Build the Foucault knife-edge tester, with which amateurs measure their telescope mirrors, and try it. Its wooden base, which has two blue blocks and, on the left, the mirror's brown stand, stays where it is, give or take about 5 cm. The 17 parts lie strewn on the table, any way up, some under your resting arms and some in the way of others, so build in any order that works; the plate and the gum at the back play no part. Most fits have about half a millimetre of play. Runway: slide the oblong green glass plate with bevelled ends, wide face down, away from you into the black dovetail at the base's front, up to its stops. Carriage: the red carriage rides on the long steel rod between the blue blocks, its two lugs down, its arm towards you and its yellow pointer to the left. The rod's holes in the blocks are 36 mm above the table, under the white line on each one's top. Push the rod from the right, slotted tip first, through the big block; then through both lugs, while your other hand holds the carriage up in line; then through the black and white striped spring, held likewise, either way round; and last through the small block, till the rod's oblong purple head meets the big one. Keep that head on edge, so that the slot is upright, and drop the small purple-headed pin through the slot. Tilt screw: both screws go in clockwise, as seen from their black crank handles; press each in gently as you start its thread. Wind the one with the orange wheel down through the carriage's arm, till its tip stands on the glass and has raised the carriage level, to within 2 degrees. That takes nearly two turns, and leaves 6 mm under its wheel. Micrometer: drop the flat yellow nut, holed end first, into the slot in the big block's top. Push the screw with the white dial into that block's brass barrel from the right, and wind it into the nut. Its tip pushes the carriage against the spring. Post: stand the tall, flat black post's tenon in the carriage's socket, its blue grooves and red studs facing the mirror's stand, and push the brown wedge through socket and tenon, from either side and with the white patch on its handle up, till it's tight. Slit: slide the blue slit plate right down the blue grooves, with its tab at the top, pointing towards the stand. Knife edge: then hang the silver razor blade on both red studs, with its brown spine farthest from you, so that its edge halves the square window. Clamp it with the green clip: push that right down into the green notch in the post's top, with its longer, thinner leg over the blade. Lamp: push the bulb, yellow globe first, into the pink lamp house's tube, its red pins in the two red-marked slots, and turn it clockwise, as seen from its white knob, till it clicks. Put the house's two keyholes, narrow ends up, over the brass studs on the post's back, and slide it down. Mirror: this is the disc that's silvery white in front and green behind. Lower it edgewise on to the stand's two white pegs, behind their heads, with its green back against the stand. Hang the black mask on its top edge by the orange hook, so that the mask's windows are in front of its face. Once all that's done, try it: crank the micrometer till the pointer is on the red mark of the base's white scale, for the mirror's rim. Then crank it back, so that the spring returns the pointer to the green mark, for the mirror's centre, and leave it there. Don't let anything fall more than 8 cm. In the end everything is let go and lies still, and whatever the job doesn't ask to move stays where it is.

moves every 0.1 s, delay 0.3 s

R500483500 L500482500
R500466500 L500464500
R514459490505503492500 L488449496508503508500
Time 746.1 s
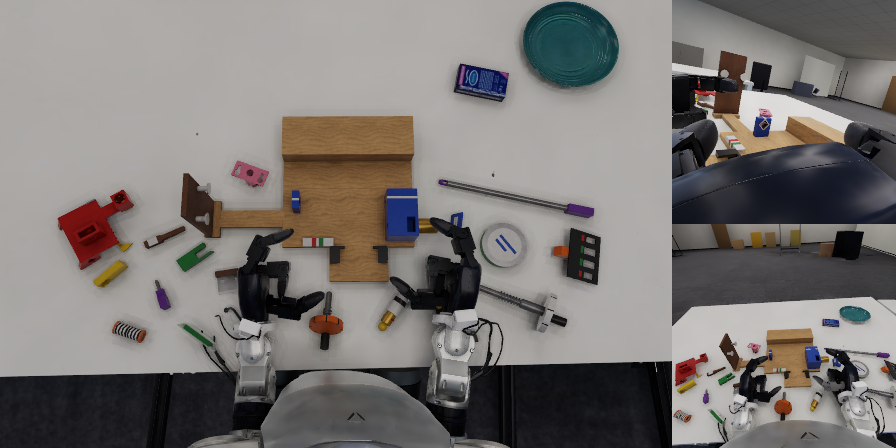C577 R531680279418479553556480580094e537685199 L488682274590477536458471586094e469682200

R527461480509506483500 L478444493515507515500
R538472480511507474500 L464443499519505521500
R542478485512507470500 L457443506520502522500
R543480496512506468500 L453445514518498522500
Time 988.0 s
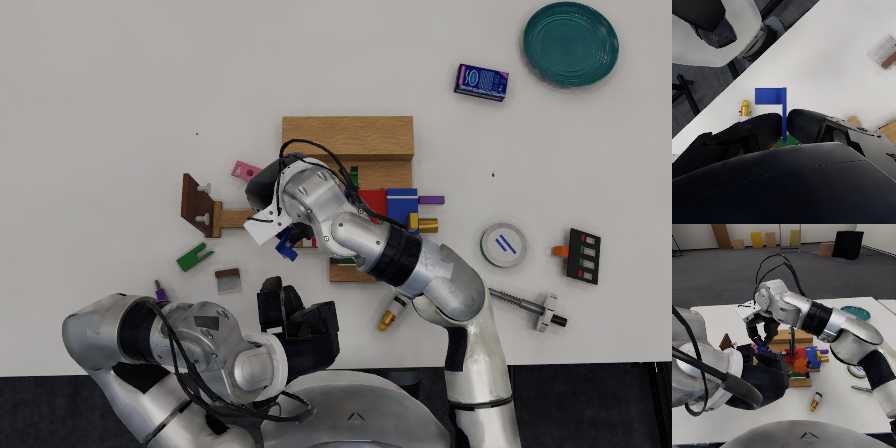C577 R486658281511582444424543548001e532633259 L483647262491536593542586471022e438629248

L486465496485483468500
L486467498485484467500
L487467500486485466500
L487470501487487465500
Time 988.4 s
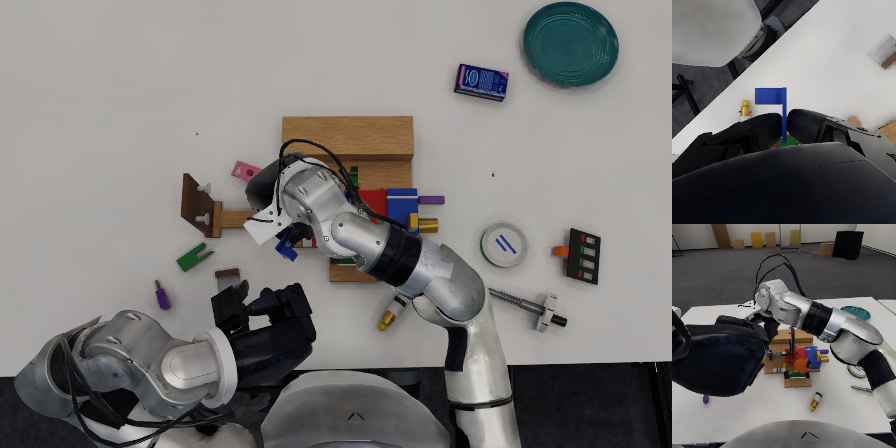C577 R486658281511582444424543548001e532633259 L477635261482556581574562474022e430626237

L486471502488488464500
L486472504489489463500
L486471504490490463500
L486473505491492463500
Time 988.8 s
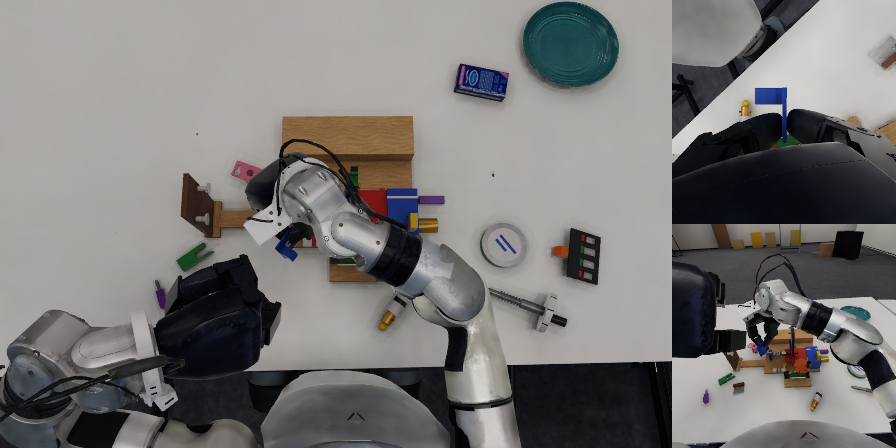C577 R486658281511582444424543548001e532633259 L472626262493576565596523483022e427628229

L485475506491493463500
L485477508492493462500
L484479509492492462500
L483480511492492463500
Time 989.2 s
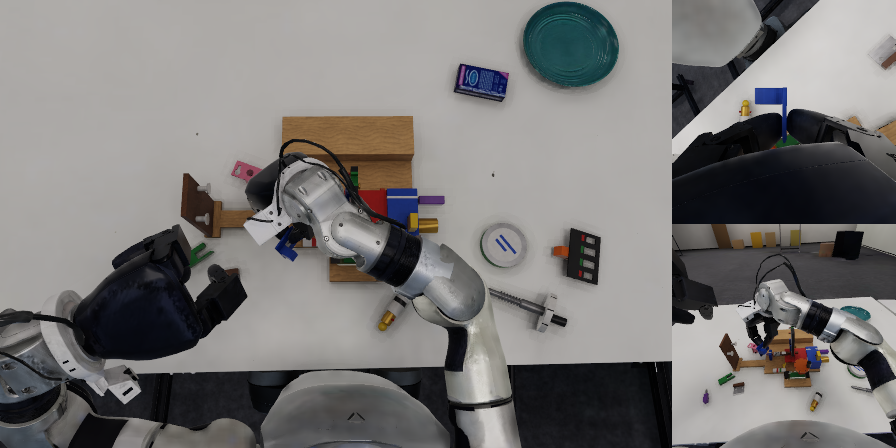C577 R486658281511582444424543548001e532633259 L466618264520582554598479497022e425633226

L482480513492492463500
L482483516492492463500
L481486518492491463500
L480488522492491464500
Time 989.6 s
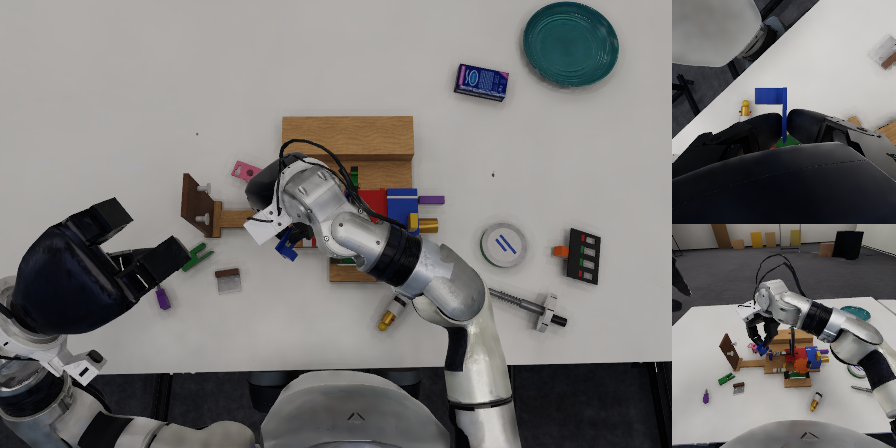C577 R486658281511582444424543548001e532633259 L460612269550572547578438512022e425641226

L480489524492491465500
L480493528492490465500
L480497531491490465500
L481500533490490468500
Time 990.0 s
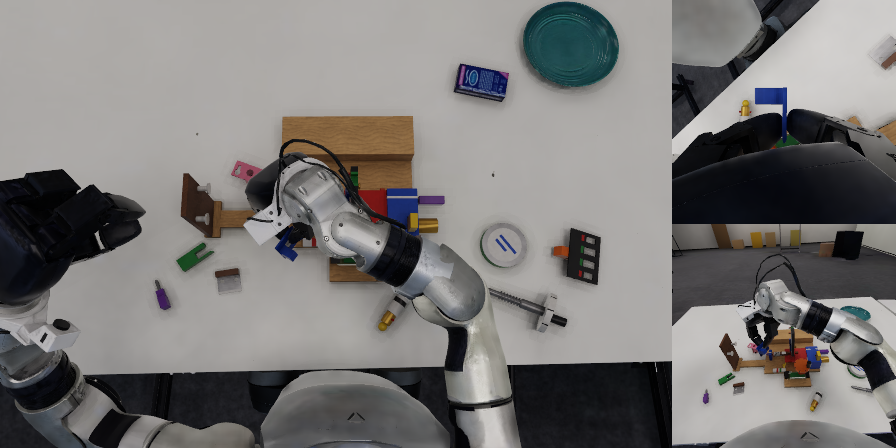C577 R486658281511582444424543548001e532633259 L452608277573549548539413530022e426647226

L483501533491490470500
L490499521495494482500
L497499509498498492500
L503497500
